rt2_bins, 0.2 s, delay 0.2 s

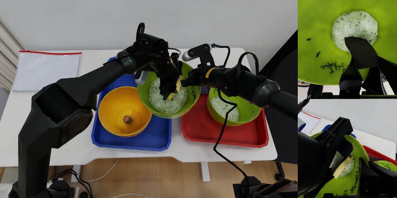R 387 -141 284, 59 23 -77, 39 -92 2, 6. L 362 -82 270, 9 -40 -91, 93 -30 23, 55. Camera 7 17 849, 45 -1 -89, -1 -100 0

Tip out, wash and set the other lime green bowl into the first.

0 129 129 129 129 127 127 255 130 129 150 115 124 133 209
